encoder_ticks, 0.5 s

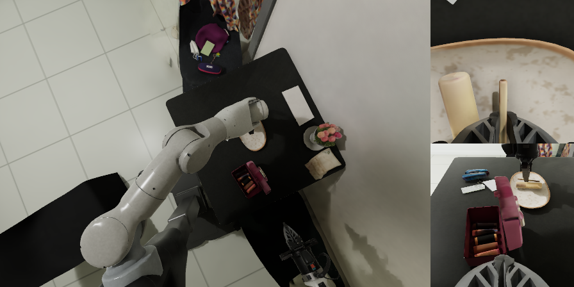R joints -52 -53 65 -80 14 16 84, 455 -98 206, 0 87 -50, 100 0 0, 0. L joints -1 -62 63 -40 62 -47 20, 546 365 27, 10 3 -99, 19 98 5, 4. Camera 316 275 940, 4 6 -100, 91 -42 1
1455,1446,2787,1142,2210,2235,3006,0,2033,1342,2763,1598,2749,1513,2273,4

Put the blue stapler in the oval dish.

1455,1446,2787,1142,2210,2235,3006,0,2042,1322,2801,1622,2723,1520,2301,19
